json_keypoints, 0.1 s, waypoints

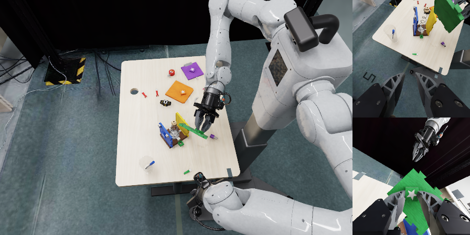R 292 38 210, 39 85 -35, 74 -7 67, 30. L 332 286 217, 15 -39 -91, -89 -45 5, 24. Camera 428 470 1071, -4 -50 -86, -100 9 0
{"right": {"points": [245.0, -64.5, 252.2, 273.7, 39.3, 193.6, 310.5, 36.0, 227.1]}, "left": {"points": [313.7, 332.9, 326.1, 312.2, 275.8, 218.3, 351.6, 295.6, 216.3]}}

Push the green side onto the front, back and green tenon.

{"right": {"points": [192.1, -139.4, 261.8, 258.4, -42.6, 234.7, 270.6, -49.0, 249.3]}, "left": {"points": [314.9, 331.3, 327.4, 312.4, 275.6, 218.9, 351.4, 295.3, 216.7]}}
